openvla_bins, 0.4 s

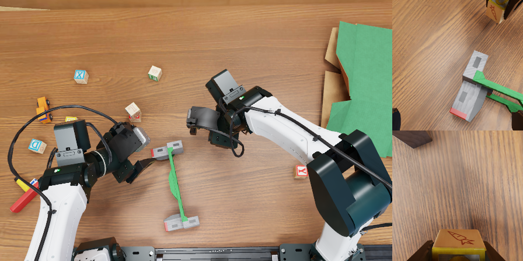R 50 12 868, -28 27 92, 15 -93 32, 29. L -130 42 790, 60 -23 77, 59 77 -23, 77. Camera 882, -1 -33 -94

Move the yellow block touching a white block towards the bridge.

149 157 121 127 120 106 31 135 128 137 124 144 153 183
